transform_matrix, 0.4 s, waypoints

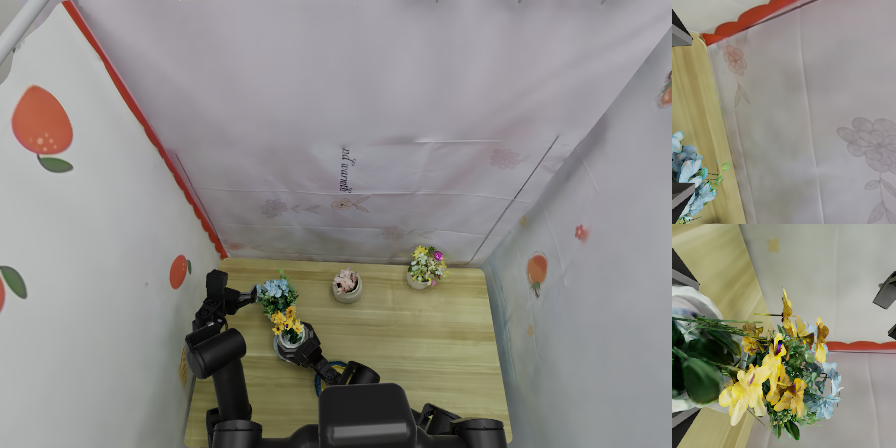R 348 192 67, 70 68 -22, 70 -71 0, 89. L 465 331 247, 80 -21 -56, -27 -96 -1, 107. Camera 59 47 1329, 49 -1 -87, -1 -100 1
right matrix: 0.158 0.699 0.697 0.348 0.158 -0.715 0.681 0.192 0.975 0.002 -0.223 0.067; gripper: 0.089
left matrix: 0.538 -0.265 0.800 0.465 -0.160 -0.964 -0.212 0.331 0.828 -0.014 -0.561 0.247; gripper: 0.107

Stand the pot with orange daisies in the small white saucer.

right matrix: 0.155 0.704 0.693 0.348 0.163 -0.711 0.684 0.194 0.974 0.006 -0.225 0.058; gripper: 0.048
